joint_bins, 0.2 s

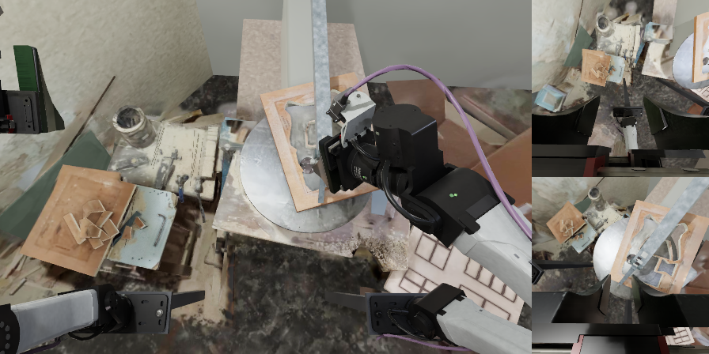R joints 33 70 52 -22 -7 3, 274 -103 583, 56 52 -65, 59 -80 -13, 41. L joints 11 85 111 -87 6 10, 275 352 733, 49 0 -87, -2 -100 -1, 87. Camera 61 16 1135, 31 -1 -95, 1 -100 1

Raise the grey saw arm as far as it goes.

138 162 173 88 162 167 175 128 128 128 128 128 128 255
